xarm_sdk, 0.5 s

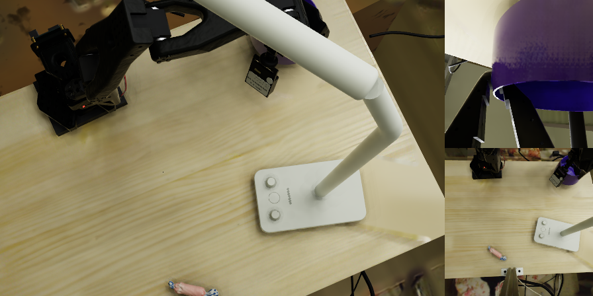R 55 287 51, 6 30 -95, -91 -38 -17, 3. Camera 279 62 850, -17 8 -98, 44 90 0
arm.set_servo_cartesian([54.6, 287.3, 50.6, -169.8, 14.5, -65.0])
arm.set_gripper_position(24)

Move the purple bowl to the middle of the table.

arm.set_servo_cartesian([97.1, 234.5, 57.3, -169.8, 14.3, -75.3])
arm.set_gripper_position(0)
